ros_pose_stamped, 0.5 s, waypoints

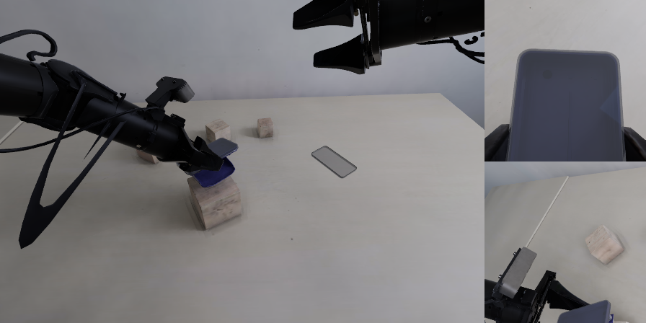R 350 -120 321, 38 86 -34, 50 -50 -71, 91. L 307 49 143, 27 -64 -72, -74 -62 27, 57. Camera -6 -22 439, 71 1 -70, 0 -100 -2
right_pose: {position: {x: 0.3502, y: -0.1205, z: 0.3209}, orientation: {x: -0.808, y: -0.123, z: -0.312, w: 0.484}}
right_gripper: {position: 0.0912}
left_pose: {position: {x: 0.3069, y: 0.0489, z: 0.1429}, orientation: {x: 0.860, y: -0.347, z: 0.265, w: 0.263}}
left_gripper: {position: 0.0575}

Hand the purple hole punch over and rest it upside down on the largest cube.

right_pose: {position: {x: 0.3502, y: -0.1206, z: 0.3208}, orientation: {x: -0.808, y: -0.124, z: -0.312, w: 0.484}}
right_gripper: {position: 0.0915}
left_pose: {position: {x: 0.3055, y: 0.0484, z: 0.1340}, orientation: {x: 0.859, y: -0.349, z: 0.267, w: 0.263}}
left_gripper: {position: 0.0434}
